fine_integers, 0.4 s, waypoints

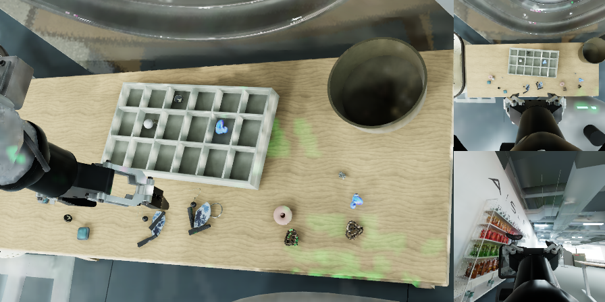R -10 -888 925, 28 -86 44, -96 -25 11, 98. L 276 245 325, 0 0 -100, 3 -100 0, 98. Camera 151 -185 933, 27 45 -85, 16 -89 -42
-1013,-88826,92549,10607,-6766,15521,9820,27568,24463,32472,31374,507,42,9820

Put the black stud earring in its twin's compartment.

-1013,-88826,92549,10607,-6766,15521,9820,27392,25447,32072,31390,486,-13,5774
